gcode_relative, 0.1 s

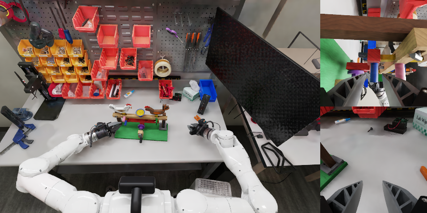R 518 -298 82, 67 50 -55, 50 -85 -16, 29. L 497 176 113, 47 -88 5, 2 6 100, 24. Camera -81 -61 1046, 62 -2 -78, 0 -100 3

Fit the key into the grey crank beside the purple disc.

T1 G91 G1 X7.9 Y-11.9 Z-2.1 A-0.3 B-1.3 C0.7 S29.7
T2 G91 G1 X0.0 Y0.0 Z0.0 A0.0 B0.0 C0.0 S23.7
